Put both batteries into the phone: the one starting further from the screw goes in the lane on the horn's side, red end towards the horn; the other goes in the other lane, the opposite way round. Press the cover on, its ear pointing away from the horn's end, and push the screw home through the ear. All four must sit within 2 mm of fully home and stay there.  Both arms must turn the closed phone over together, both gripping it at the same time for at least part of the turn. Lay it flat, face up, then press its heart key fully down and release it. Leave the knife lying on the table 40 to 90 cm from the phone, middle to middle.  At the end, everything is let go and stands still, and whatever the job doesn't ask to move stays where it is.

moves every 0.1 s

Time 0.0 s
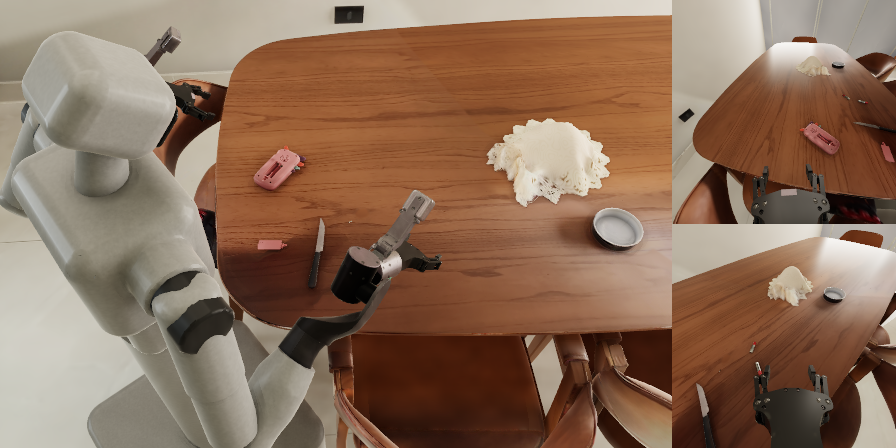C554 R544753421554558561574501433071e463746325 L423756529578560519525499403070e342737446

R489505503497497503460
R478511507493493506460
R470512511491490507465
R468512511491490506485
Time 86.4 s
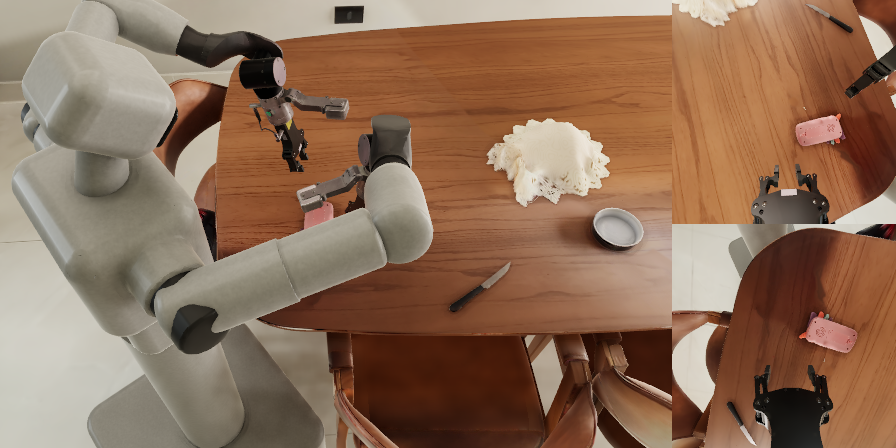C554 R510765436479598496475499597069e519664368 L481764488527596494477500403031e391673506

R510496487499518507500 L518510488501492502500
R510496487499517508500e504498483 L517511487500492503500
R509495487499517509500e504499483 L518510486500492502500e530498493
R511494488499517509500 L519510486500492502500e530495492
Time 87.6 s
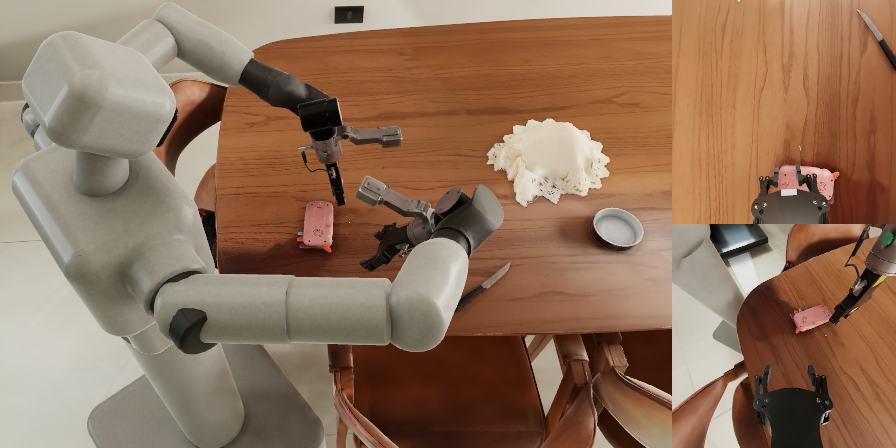C554 R518757422443578528544499590069e524670340 L503776473516599502513500401031e423679494

R507494489505515510500 L516513486500493505500
R506495490506514509500 L515512487499494504500
R504498493504510506500 L509509492499496503500e511520489
R503498494503508505500 L507508494499497503500e507521491
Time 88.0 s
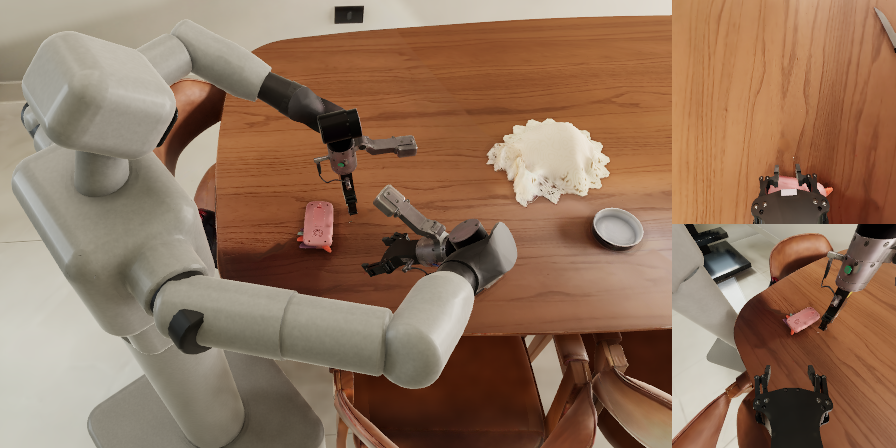C554 R520755419441569543558499581069e522672330 L509779469511599503520501402031e431683487

R503497496504508505500 L507509491498497503500
R504498495503507504500 L507507491499497503500
R502499496502505504500 L505505493499497502500
R502499497502505503500 L504505495e502518494
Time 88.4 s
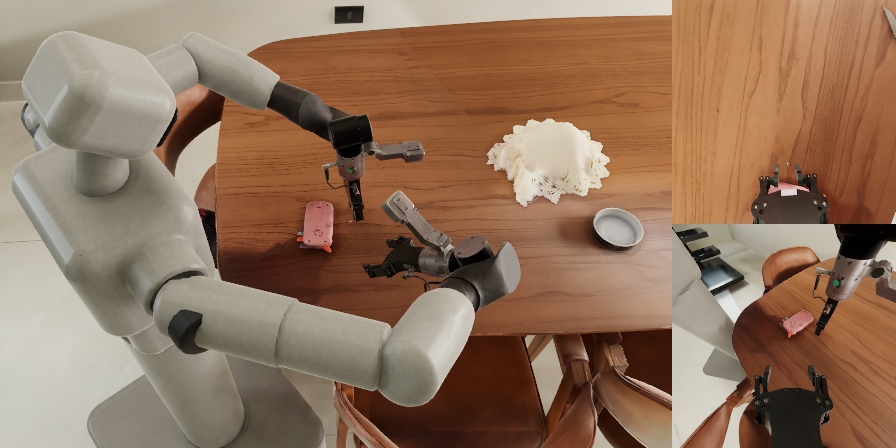C554 R521754417442563551565500576069e521674326 L511781467508600503524501403031e434687484

R501500498502503501500 L502504497e499520497
R501499498502503502500 L499504495
R502498497502505503500 L499502499
R503499496503506503500
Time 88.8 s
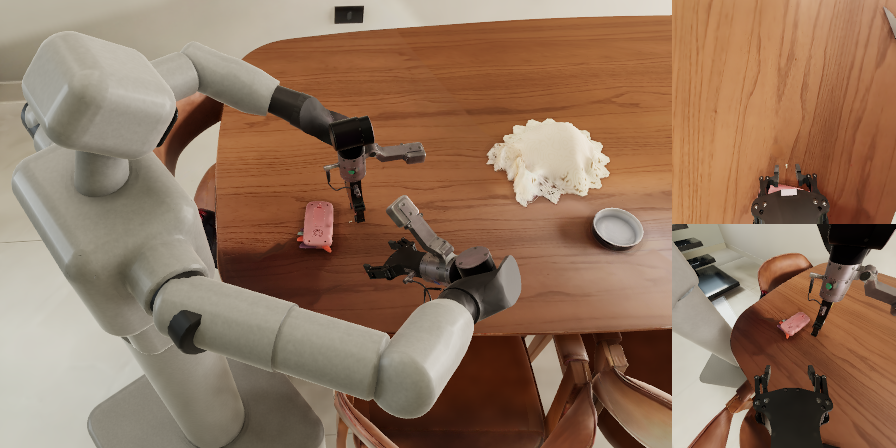C554 R522753416443560556570499572069e520674322 L512782466508600502524500403031e434692483

R502499496503506503500 Le498512498
R501499497502504502500 Le498514498
L499502497
hold
